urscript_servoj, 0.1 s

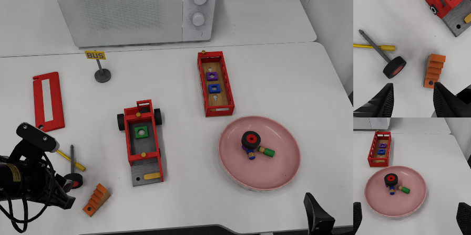R joints -1 -2 -28 -3 63 2, 109 -320 252, 86 -4 -50, -4 -100 1, 100. L joints -34 71 -35 -3 35 5, 217 167 140, 33 -22 -92, -55 -83 1, 40. Camera 0 -54 693, 53 -4 -85, -7 -100 0
servoj([-0.0106, -0.0405, -0.4913, -0.0536, 1.1012, 0.0317]) # right
rq_move(0) # right
servoj([-0.5862, 1.2400, -0.6086, -0.0543, 0.6160, 0.0852]) # left
rq_move(152) # left

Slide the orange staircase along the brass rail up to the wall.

servoj([-0.6538, 1.3826, -0.6392, -0.0455, 0.5467, 0.0815]) # left
rq_move(153) # left
